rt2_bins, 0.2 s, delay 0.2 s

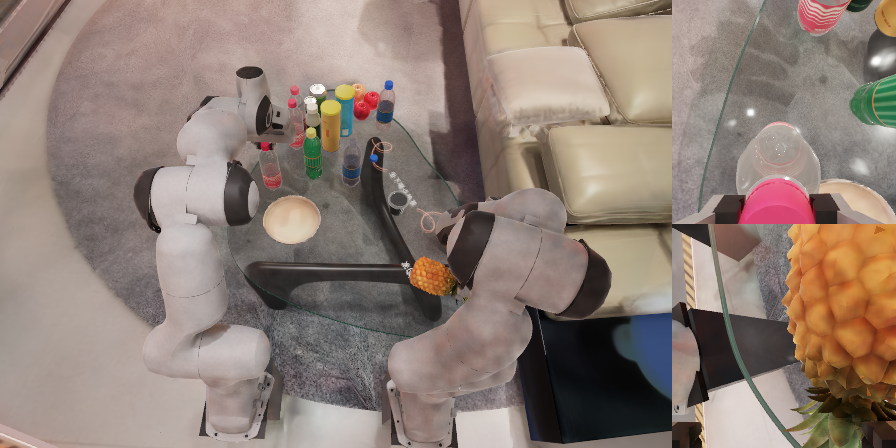R 261 -362 107, -46 19 -87, 80 -32 -50, 78. L 670 240 210, 0 1 -100, -3 -100 0, 30. Camera -181 -21 1175, 51 2 -86, 4 -100 0

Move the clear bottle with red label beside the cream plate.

0 128 128 128 128 128 128 0 128 128 128 128 128 128 190
